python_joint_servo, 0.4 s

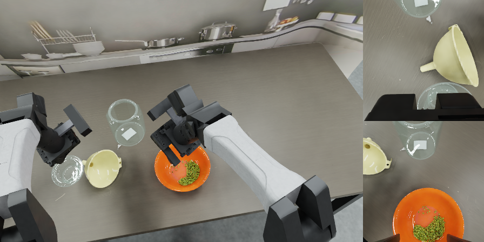R joints 21 101 89 -50 -9 -12, 362 -59 145, 37 31 -88, 60 -80 -4, 74. L joints 9 116 103 -65 11 69, 415 294 111, 23 -16 -96, -86 -49 -12, 3. Camera -1 2 824, 57 -10 -82, -17 -99 0
right.servo_j([0.375, 1.758, 1.545, -0.874, -0.160, -0.212])
right.gripper.move(0.074)
left.servo_j([0.154, 2.019, 1.795, -1.143, 0.194, 1.202])
left.gripper.move(0.003)

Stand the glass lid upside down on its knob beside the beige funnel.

right.servo_j([0.399, 1.710, 1.511, -0.860, -0.132, -0.233])
left.servo_j([0.181, 2.145, 1.857, -1.175, 0.141, 1.143])
left.gripper.move(0.000)
